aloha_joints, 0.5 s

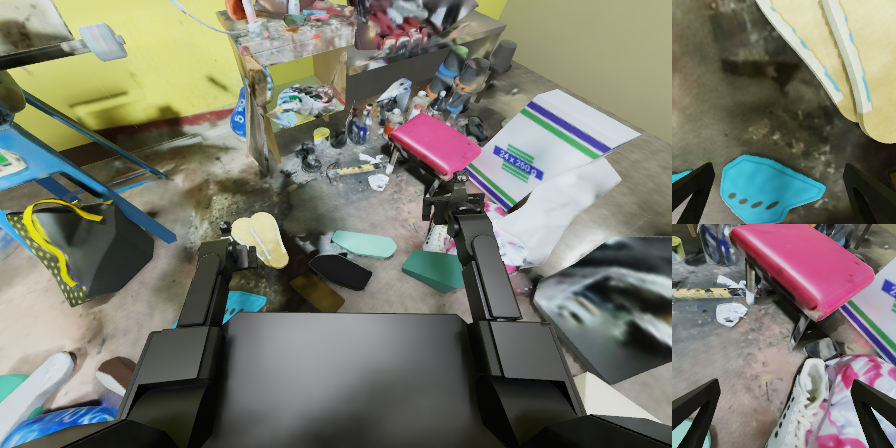R joints -5 9 -1 -86 1 1 34, 605 -279 263, 84 -10 -53, -2 -99 17, 99. L joints 2 -9 6 74 5 7 -67, 460 334 111, 17 15 -97, 24 -96 -11, 95. Torso joints 321. Base. Camera 218 25 777, 51 0 -86, 1 -100 0
[0.040, -0.164, 0.096, 1.297, 0.079, 0.125, -1.168, 0.95, -0.089, 0.149, -0.021, -1.503, 0.021, 0.019, 0.585, 0.99, 0.321, 0.000, 0.000, 0.000]

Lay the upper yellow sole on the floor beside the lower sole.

[0.194, -0.029, 0.073, 1.168, -0.031, 0.317, -1.178, 0.96, -0.089, 0.149, -0.021, -1.503, 0.021, 0.019, 0.585, 0.99, 0.321, 0.000, 0.000, 0.000]
